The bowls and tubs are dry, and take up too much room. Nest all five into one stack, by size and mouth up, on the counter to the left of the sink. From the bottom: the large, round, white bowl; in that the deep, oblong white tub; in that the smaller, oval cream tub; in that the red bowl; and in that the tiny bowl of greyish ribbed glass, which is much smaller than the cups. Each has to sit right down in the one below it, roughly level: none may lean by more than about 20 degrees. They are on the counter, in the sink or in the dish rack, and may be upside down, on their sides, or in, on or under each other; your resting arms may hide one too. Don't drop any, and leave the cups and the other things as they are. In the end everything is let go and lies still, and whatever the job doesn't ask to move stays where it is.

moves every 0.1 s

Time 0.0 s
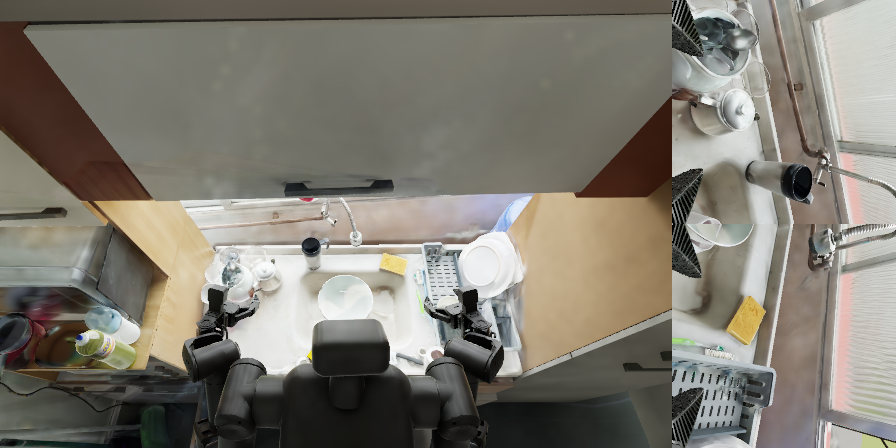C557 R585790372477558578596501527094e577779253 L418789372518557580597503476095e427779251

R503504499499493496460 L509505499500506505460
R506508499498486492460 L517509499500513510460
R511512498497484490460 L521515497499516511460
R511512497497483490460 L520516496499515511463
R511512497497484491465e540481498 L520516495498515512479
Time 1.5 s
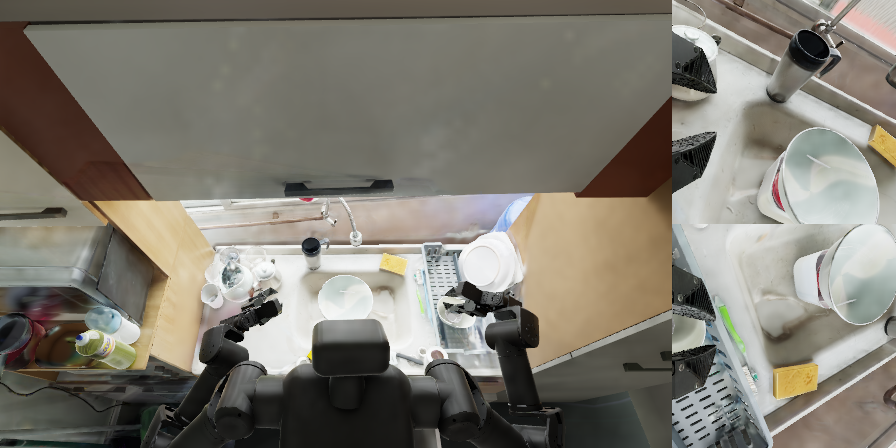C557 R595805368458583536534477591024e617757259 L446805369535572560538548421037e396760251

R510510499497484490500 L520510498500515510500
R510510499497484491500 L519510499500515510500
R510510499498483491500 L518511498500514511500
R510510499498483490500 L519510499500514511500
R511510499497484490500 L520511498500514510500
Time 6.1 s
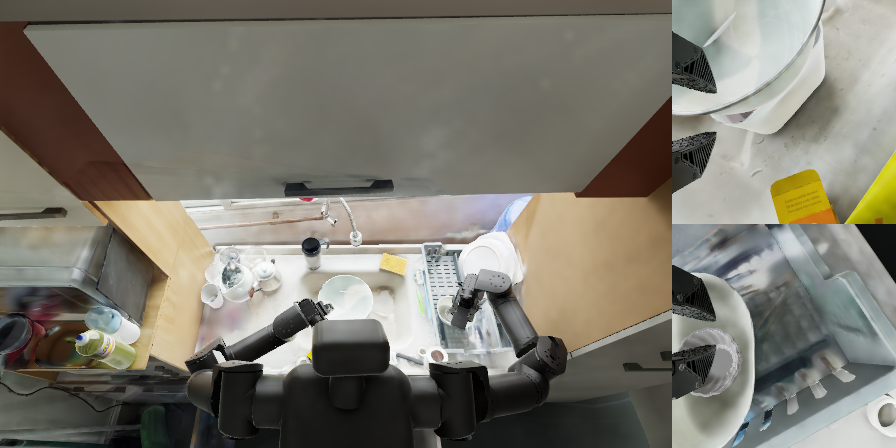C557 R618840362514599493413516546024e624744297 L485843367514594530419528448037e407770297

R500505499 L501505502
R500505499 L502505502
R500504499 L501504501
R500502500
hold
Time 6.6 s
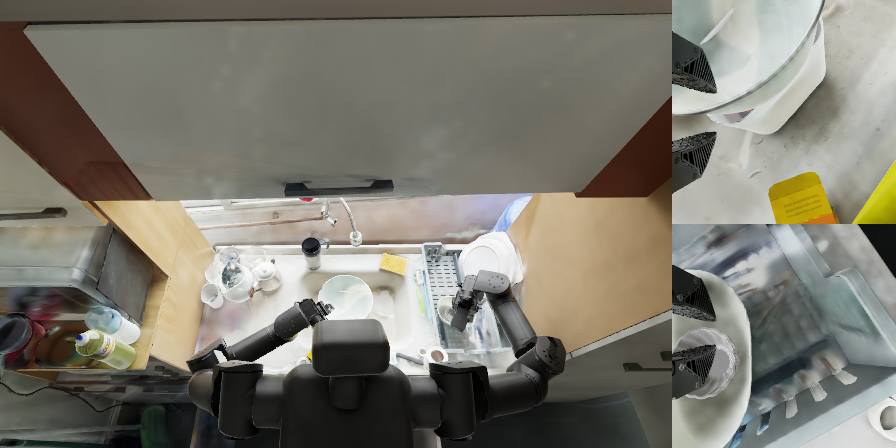C557 R618841362514599493413516546024e624745297 L485845367514594530419528448037e407771297

hold
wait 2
R499500500500500501491 L501500500500500500491
R499500500500500501491 L501500500500500500491
R500500500500500500485 L500500500500500500482
R500500500500500500487 L499500500500500500482
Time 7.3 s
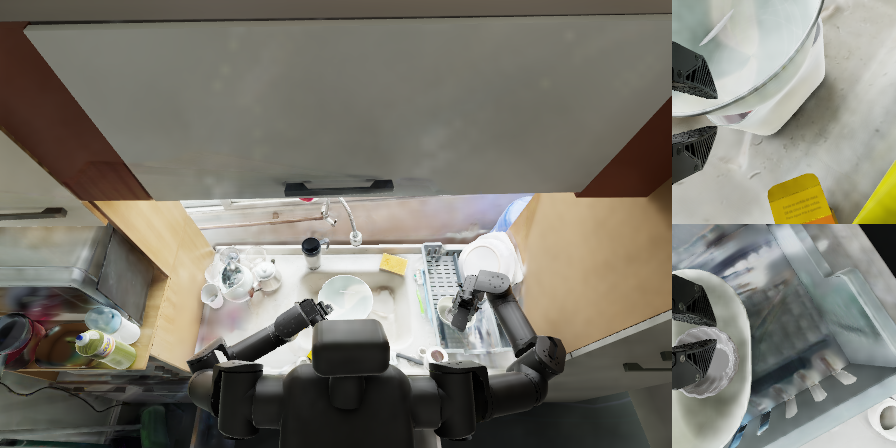C557 R618841362513599493413515546013e624745297 L485844367514594530419528448023e408771297

R500500500500500500489 L499500500500500500483
R500500499500500500490 L500500500500500500486
R500500499500500500494 L500500500499500500489
R500501499500500500495 L500500500499500500491
R500501499500500500495 L498501500500499500495
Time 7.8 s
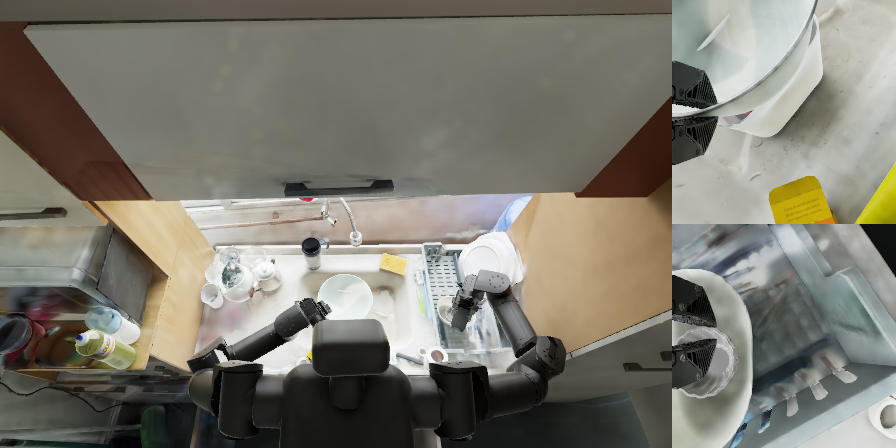C557 R618841362513599493412515546012e624745297 L486844368514594530419529448005e408771297

L498502499
L498502499
L498501499
R500483499 L499484499
R500466499 L499466499
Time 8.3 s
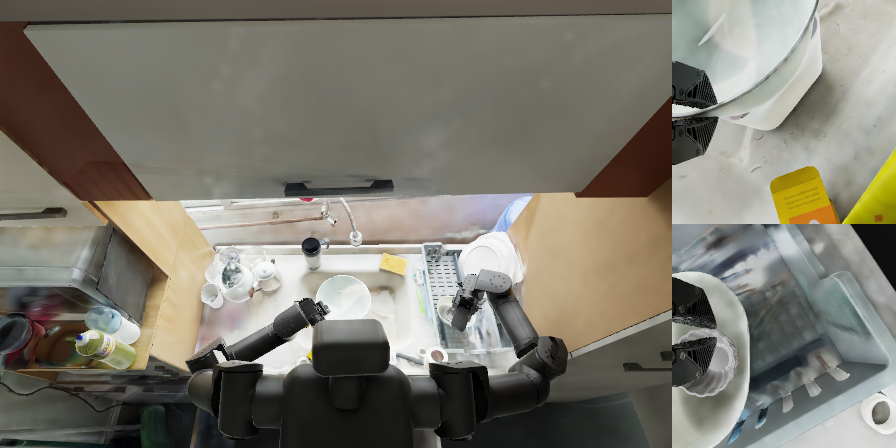C557 R617837362513599493412515546007e625744297 L484842366512595528419526447005e407770297

R503474502501500499491 L504471504
R504491502501500499494 L506484508503501498496
L504494504
R500500500 L500500500500500500496
hold
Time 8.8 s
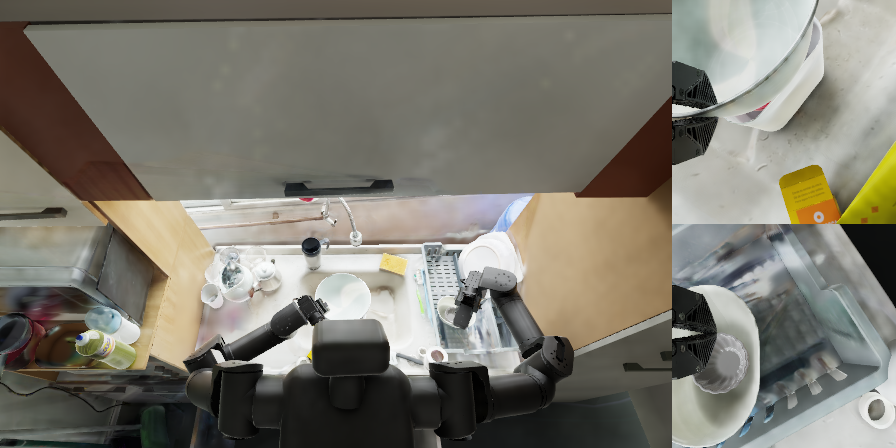C557 R618833362514599493413515546000e626741296 L483838366512595528419526447005e406769298

L502498501
L504496502
L504496503
R497500502501501502540 L504481502
R493500504502501504540 L504465502
R492500505502501506540 L503457505
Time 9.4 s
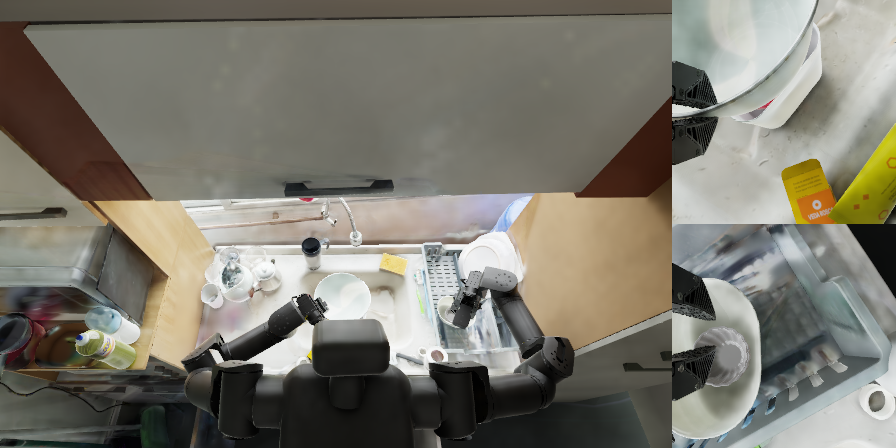C557 R616833363510599495412511547031e626741295 L483831365511596527419525446005e405769298

R494500503502501504540 L503469506
R496500503502501503535 L492477498503496499496
R493500503502501504524 L481479489502492499496
R494500503501501504511 L479479485502491499496
R495500502501501504500 L477490483502491499496
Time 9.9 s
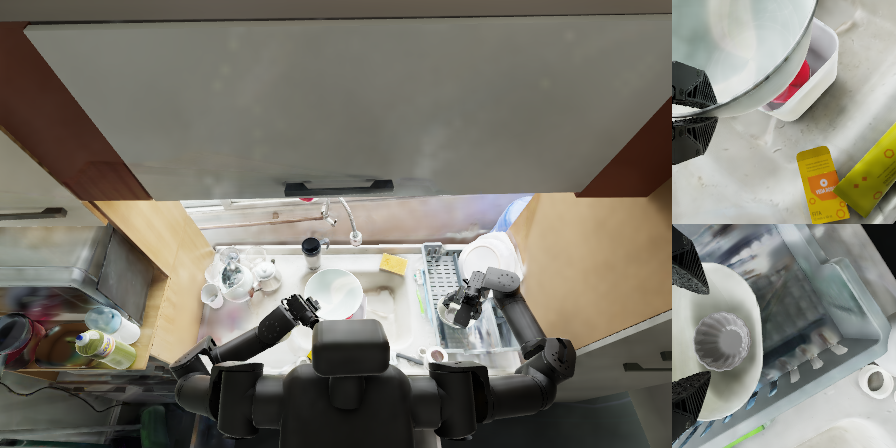C557 R613833365503600499413503549072e627741295 L475820361508595531426527438005e399765293

R495500503501501503500 L475500481502490499496
R495500502501501503500 L472506479502489500496
R496500501 L483504485501493499496e486489484
R499504500 L483504484501493499496e487487485
R500508500 L477503484503491499496
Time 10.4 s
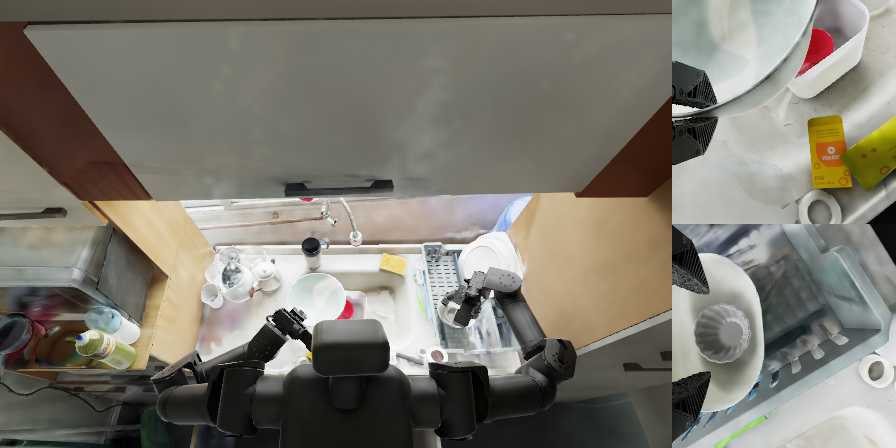C557 R612834366500600500413500550072e627741294 L462823353503594535438529427005e391760283

R499511500 L474507479501490499496
R498508500 L482505485501493500496
R498506500 L482503486502493500496
R499506500 L478504484502490499496
R498508499 L472506479501489500496
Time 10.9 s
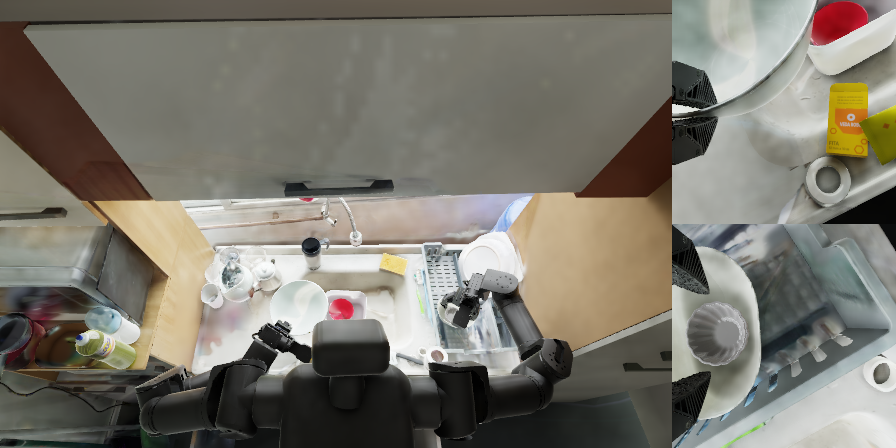C557 R612838366500600500413500550072e626743295 L448827345497593536452530418005e385752274

R498506500 L482504486501493499496
R498505500 L482504486501493499496
R499505500 L476504485503491500496
R499505500 L474506481502490500496
R499504499 L483504485501493500496
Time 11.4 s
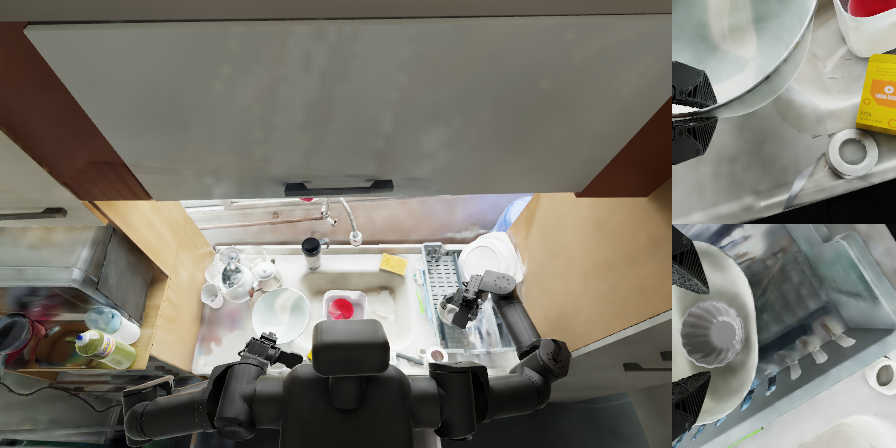C557 R612840366500600500413500550072e625744295 L436830337491593537465532412005e380744269

R498502500 L486502488501494500496
R499502500 L486501491502494499496
R499502500 L487502491501495499496
L490500494501496500496
L493499497501497500496
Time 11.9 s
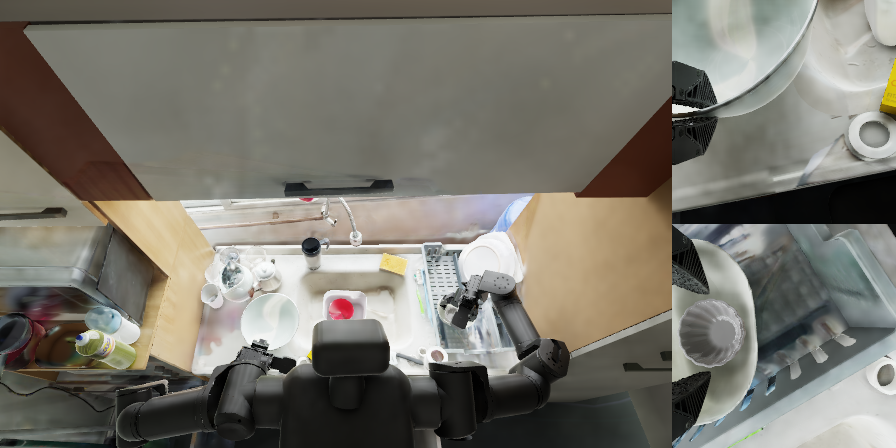C557 R612840366500600500413500550072e625744296 L429832332488592536474532409005e378740267

R499501499 L495499499502498500496
L495499499502498500496
L496499499
R500501500 L497498500501498499496
L497498501
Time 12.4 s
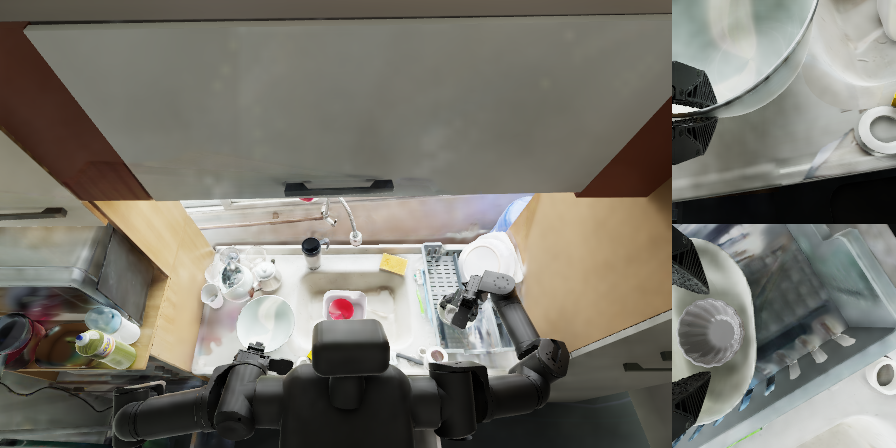C557 R612841366500600500413500550072e625744296 L426833330487592536477533408005e378738267

L497498501502498500496e500499495
L498498501e501500494
hold
L501498503
L501498504
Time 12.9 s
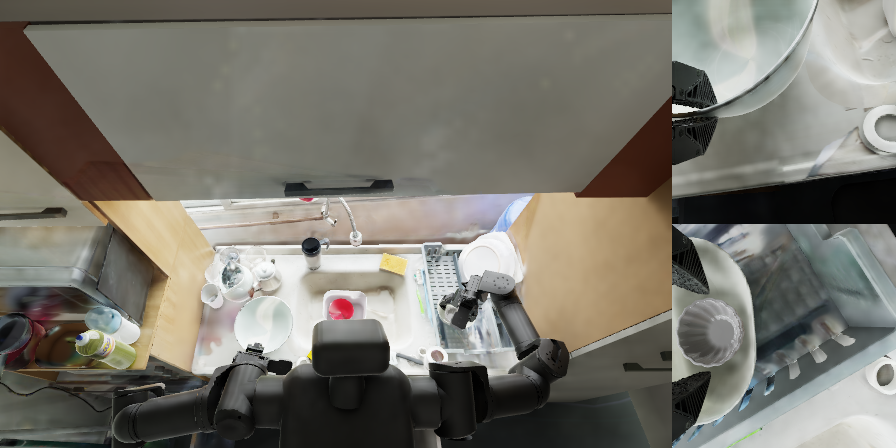C557 R612841366500600500413500550072e625744296 L425833329486592536479533408005e378738266

L501498504
L501498503
L501499501
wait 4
R500502500 L500502500
R500504500 L501504500501500499496
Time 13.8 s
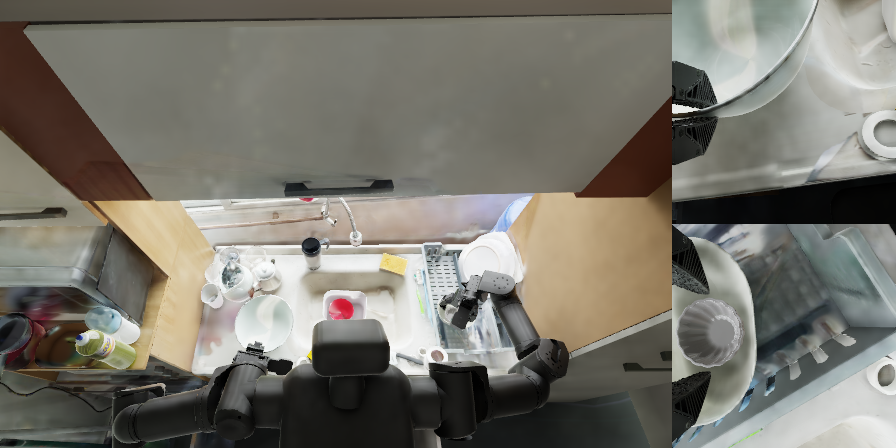C557 R612841366500600500413500550072e624744296 L425833330486592538479535409005e378738266

R499504499 L501506500
R499504500 L500506498501500500496
R500505500 L500506498
R500505500 L500507497
R499502500 L500505498500500499496
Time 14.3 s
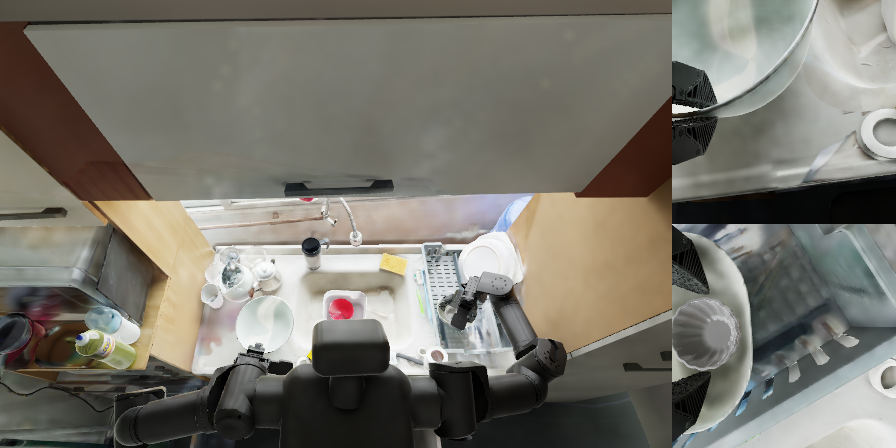C557 R612843366500600500413500550072e624745296 L426835330487591539480537409005e379739264

R499502500 L500505500
R500503500 L500505500
R500504500 L500506499
R500504500 L500506499
R500500500 L500500500
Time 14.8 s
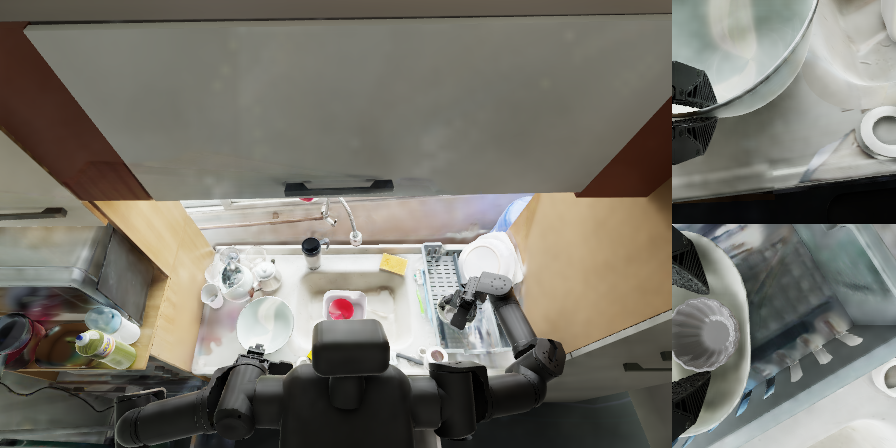C557 R612844366500600500413499550072e623746297 L426837330488591540480537409005e379740264

R500500500 L500500500
hold
hold
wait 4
L499503499
R500501500 L499505498
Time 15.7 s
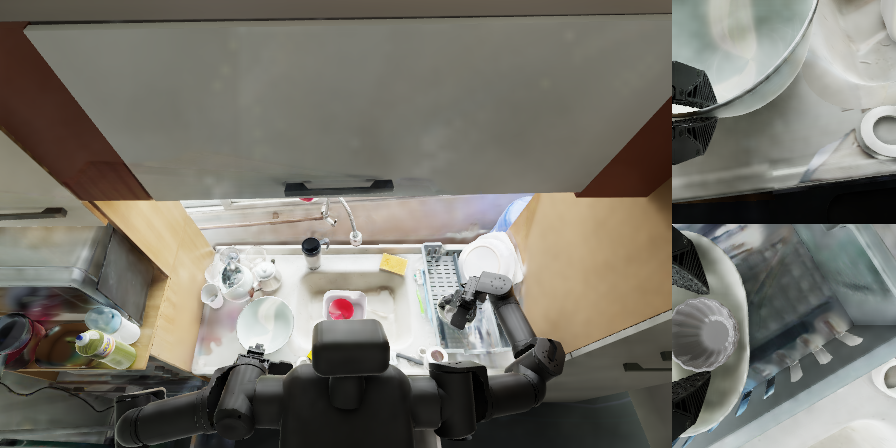C557 R612844366500600500413500550072e623746297 L425838330488591540480537409005e379740264

R500502500 L498505497
R500502500 L499505497499500501496
R500503500 L498505497
R500503499 L499505498
R500503499 L499504497
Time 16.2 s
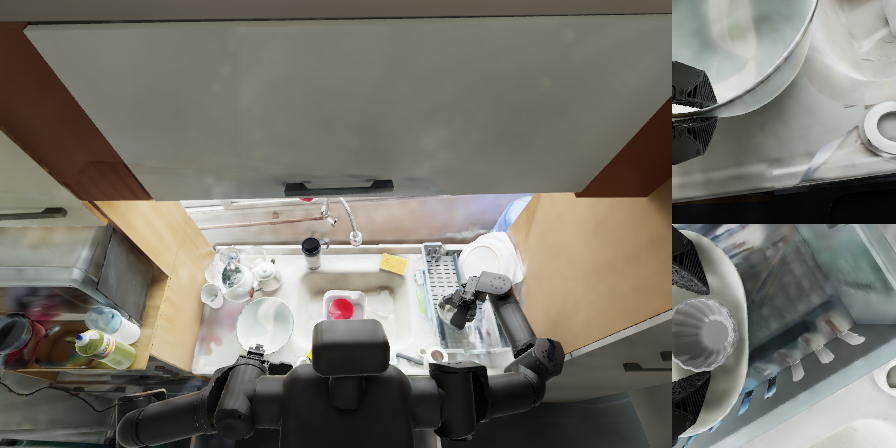C557 R612845367500600500413500550072e623746297 L425839330487591540479537410004e380741263

R500502498 L499503496
R500502498 L499503496
R500502498 L499503496
R500502498 L499503496
R500502498 L499503496
R500502498 L499502496
R500502498 L499502496
R500502498500500500494 L500503496499500501519
R500502499500500500494 L500502496499500501519
R500501499500500500488 L500502497499499500516
R500500501500500500488 L500500500500500500507
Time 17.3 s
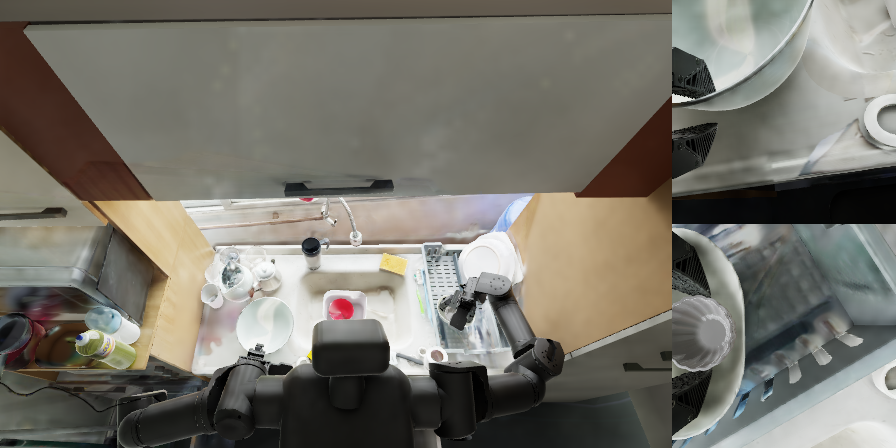C557 R612845366500600500413500550064e623746297 L425840329486591539479536409022e380742263

R500499501500500500488
R500500500500500500488 L500500500
R500500500500500500494
R500500500500500500494
R500500500500500500494
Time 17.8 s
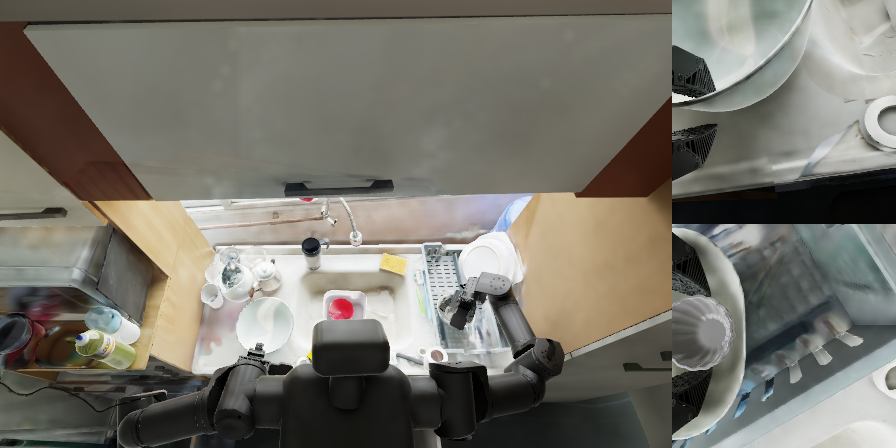C557 R612845366500600500413500550063e623746297 L425840329486591540479536409023e380741263

R500489500500500500504 L502489495
R500478500 L504478490
R502474502 L506472487
R503477501 L506471486
R502485501 L504475491
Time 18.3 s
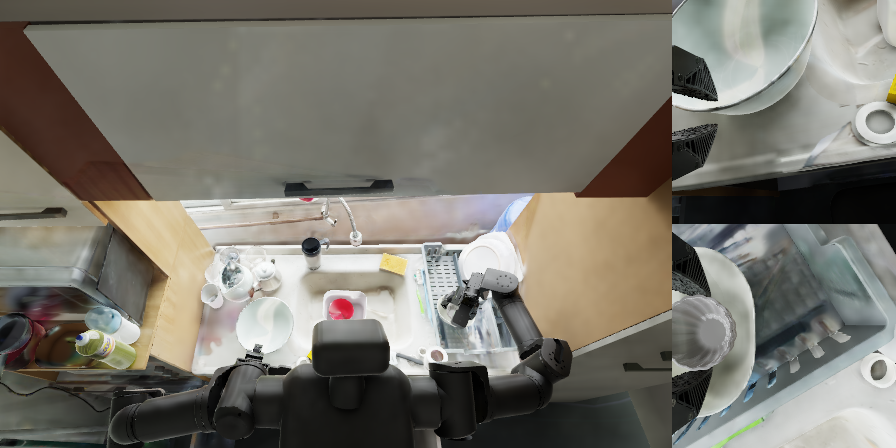C557 R611836366500600500413500549063e626743295 L426828325486591540479537409023e377736265

R502492501 L502482495
R501495500 L500485498
R501495501 L501487499
R501496501 L501490499
R500497501 L500492499
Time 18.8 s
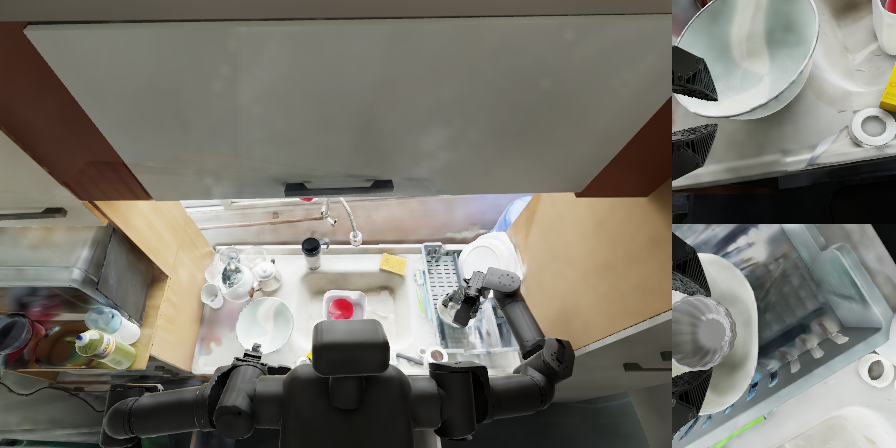C557 R612834366500600500413500549063e626741295 L427822324486591540479536409023e375731267

R501497501 L500494499
R501497501 L500494499e500497497
R501497501 L500495499
R500497501 L500495499
R501497501 L500495500
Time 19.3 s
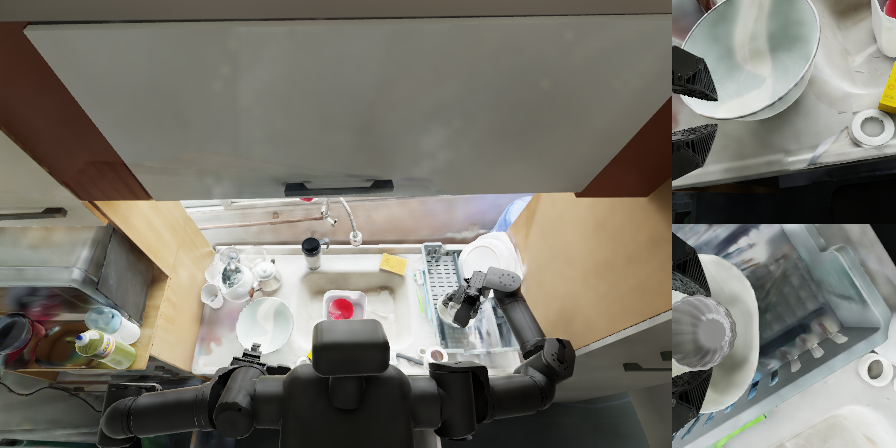C557 R612833366500600500413500549063e626741295 L426819324486591539479536409023e375730267

R501497501 L500496500
R501498501
hold
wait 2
R500475500
R499450500
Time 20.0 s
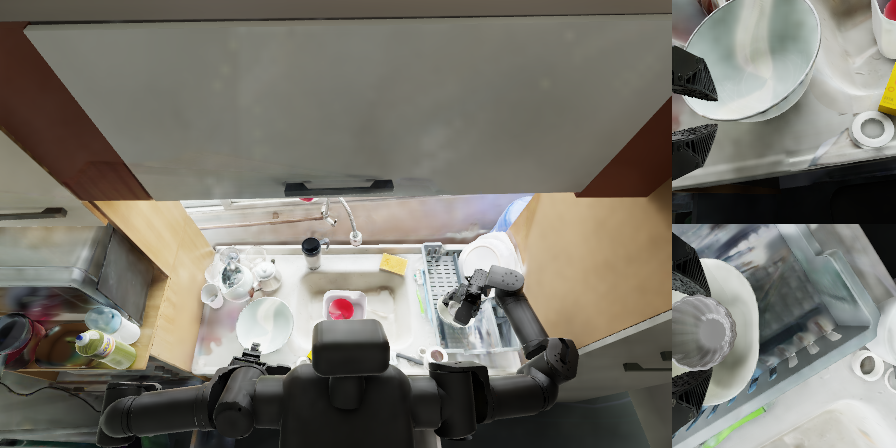C557 R611827366499600499413500550063e628739294 L426818324486591540479536409023e375729267

R490456504501501499500
R477475504501501500500
R468484502501501501500
R467494503
R464505503501501501500
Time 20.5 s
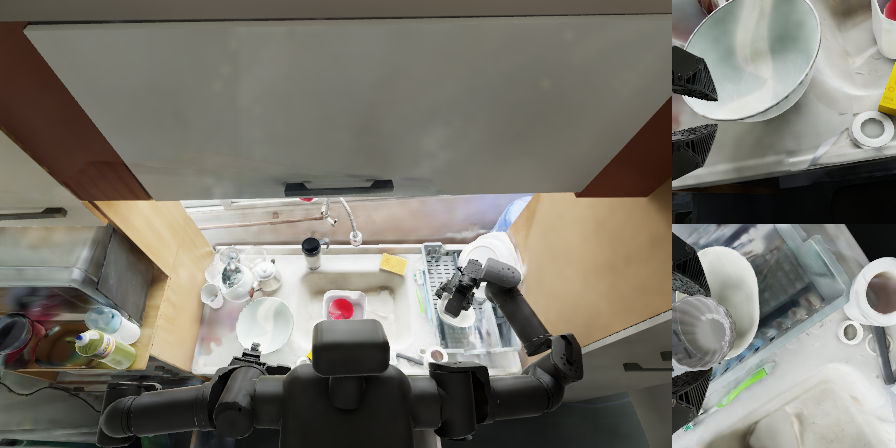C557 R599816368500600501415500553063e629737294 L426818324486591540479536409023e375729267

R461510503501502502500
R472507501
R471507500
R468508502500501501500
R460509503501502502500
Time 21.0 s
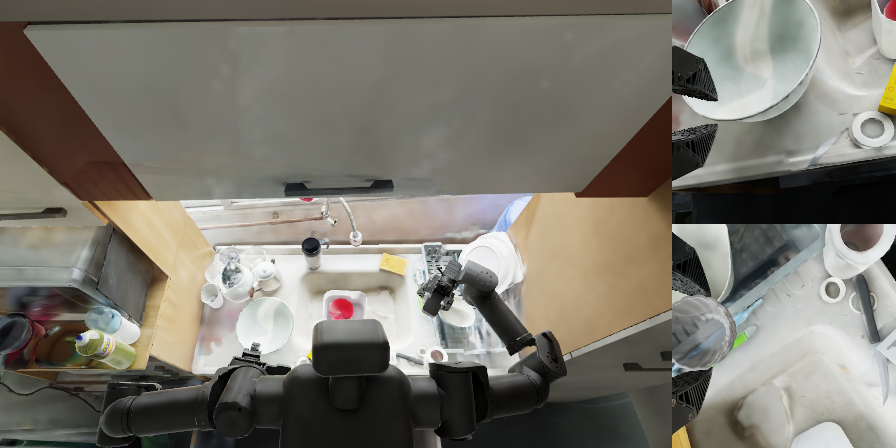C557 R584820370499600502417498556063e624745297 L426818324486591540479536409023e375729267

R472506503
R470506502500500502500
R467507504501502501500e488511510
R460509503e486513511
R472505502
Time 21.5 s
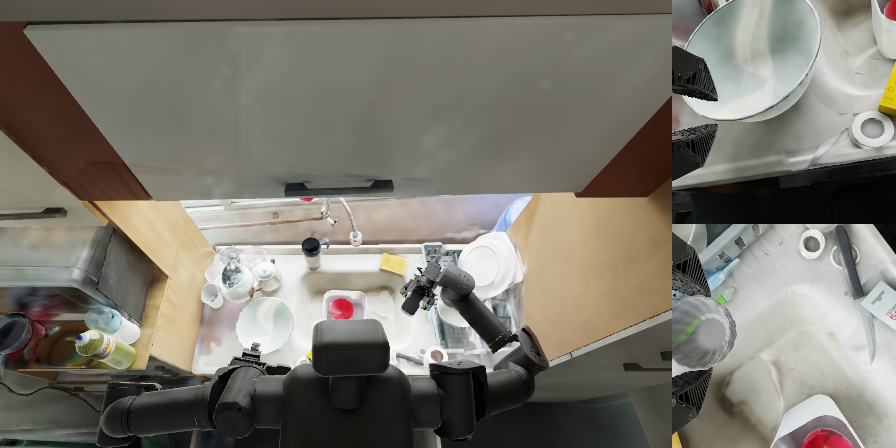C557 R569824372498600503419496558063e618752301 L426818324486591540479536409023e375729267

R471505502500501502500
R467507504501503501500
R460509503
R470506501500500502500e489506511
R471506502501501502500e489504511
